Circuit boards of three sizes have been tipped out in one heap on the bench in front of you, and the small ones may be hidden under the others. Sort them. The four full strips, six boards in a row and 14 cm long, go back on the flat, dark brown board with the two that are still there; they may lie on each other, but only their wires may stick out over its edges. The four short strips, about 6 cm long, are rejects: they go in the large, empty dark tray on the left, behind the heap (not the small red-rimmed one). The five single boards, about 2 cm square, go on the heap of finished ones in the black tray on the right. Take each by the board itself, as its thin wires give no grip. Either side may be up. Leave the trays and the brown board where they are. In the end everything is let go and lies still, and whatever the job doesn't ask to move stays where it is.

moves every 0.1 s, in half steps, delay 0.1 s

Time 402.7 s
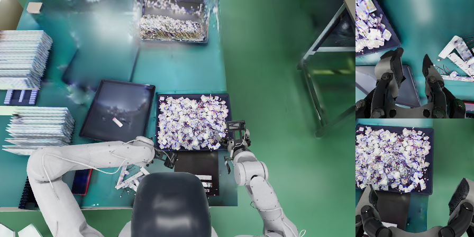C567 R554753340490557582599501511121e597765237 L469790320509598518465520408029e398689286

L474508430493510505500
L482504452495508503500
L480506454495508505500
L478508445495510507500
L474510432493512507500e476514487
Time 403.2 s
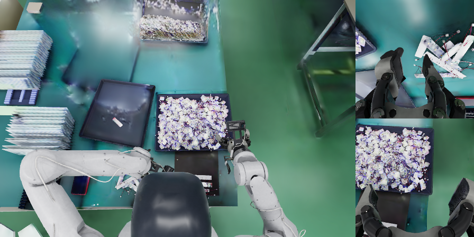C567 R554753340490557582599501511121e597765237 L464792305507599511457513411029e394689284

L482506452495508503500e477516490
L486510453494508501500
L484512452495508503500
L483514450495508505500
L485510461495506505500
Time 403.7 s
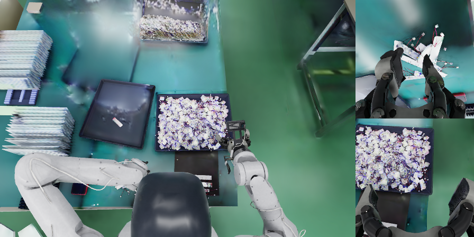C567 R554753340490557582599501511121e597765237 L459794292504600506450507414029e390691282

L487508469495504503500
L490506476
L491508480498504502500
L495508485498506502500
L494508487498504502500
